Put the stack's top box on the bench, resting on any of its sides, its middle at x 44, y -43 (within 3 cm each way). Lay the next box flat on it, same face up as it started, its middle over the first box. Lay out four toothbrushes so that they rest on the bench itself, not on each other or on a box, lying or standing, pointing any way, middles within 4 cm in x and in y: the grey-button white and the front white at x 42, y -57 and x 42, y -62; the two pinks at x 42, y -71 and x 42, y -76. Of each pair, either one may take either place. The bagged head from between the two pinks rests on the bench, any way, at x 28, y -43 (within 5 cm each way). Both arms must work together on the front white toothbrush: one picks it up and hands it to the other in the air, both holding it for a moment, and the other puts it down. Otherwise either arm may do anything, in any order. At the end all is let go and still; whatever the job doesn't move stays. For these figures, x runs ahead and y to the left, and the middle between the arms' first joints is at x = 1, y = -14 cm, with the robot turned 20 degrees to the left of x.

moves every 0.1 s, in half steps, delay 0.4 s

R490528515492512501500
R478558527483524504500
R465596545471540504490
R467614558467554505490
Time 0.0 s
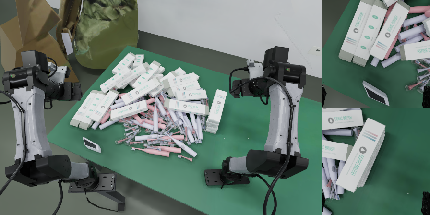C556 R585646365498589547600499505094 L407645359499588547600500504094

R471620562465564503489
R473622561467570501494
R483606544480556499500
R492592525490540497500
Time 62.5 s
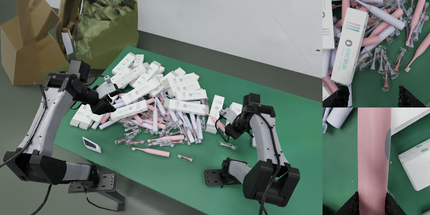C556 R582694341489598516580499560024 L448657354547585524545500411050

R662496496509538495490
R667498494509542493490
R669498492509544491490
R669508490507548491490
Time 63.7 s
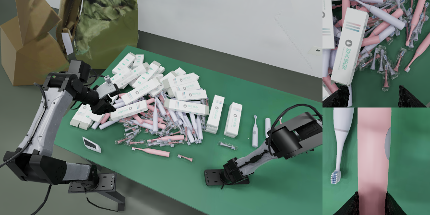C556 R654709330502598520599502483024 L448657354547585524545500411050

R518518505501508496490
R514506504500506498490
R508504501500506498490
R506506501
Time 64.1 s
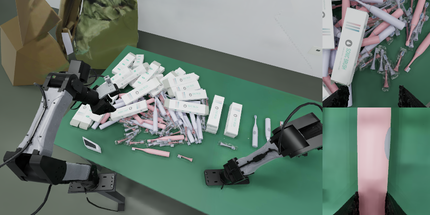C556 R656720330504598520596501473024 L448657354547585524545500411050

R504506501
R502506500
R500504500
hold
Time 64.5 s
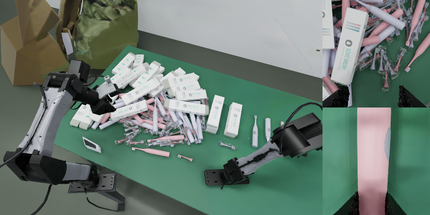C556 R657721330506598520596500472024 L448657354547585524545500411050

hold
hold
R500500500498500500519
R500500500498500500519
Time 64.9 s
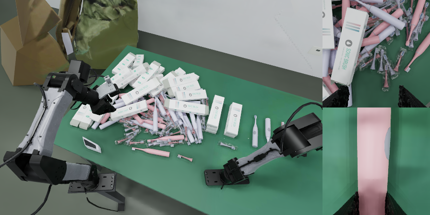C556 R658722330506598520595501470024 L448657354547585524545500411050

R500500500498498500516
hold
hold
hold
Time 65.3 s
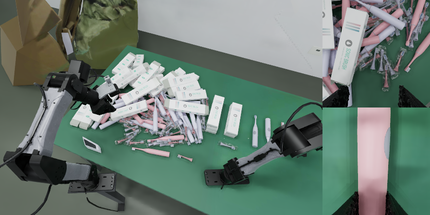C556 R658722330506598520595501469033 L448657354547585524545500411050

R496460497500488500500
R493422495500478500500
R466380499500462498500
R439348501500450498500
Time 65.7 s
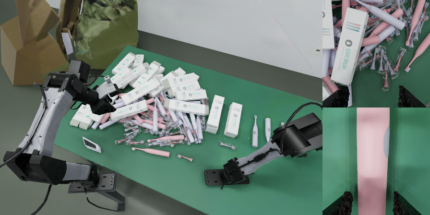C556 R658722330506598520595500469042 L448657354547585524545500411050

R385366509502444498500
R348400518502440502500
R312446527499440508500
R300476525498444512500
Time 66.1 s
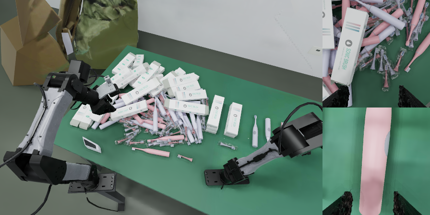C556 R657714330505598520598500478042 L448657354547585524545500411050

R307484522499448510500
R315482519499450508500
R320482516499452506500
R321488508499456506500
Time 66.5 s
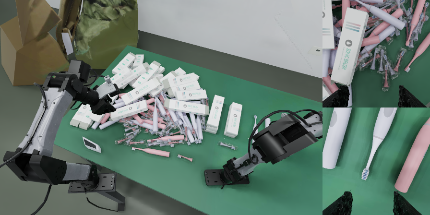C556 R638699334503598521600496506042 L448657354547585524545500411050

R323494496497462508500
R326496487495466507500
R329500479493468505500
R334504472493472503500
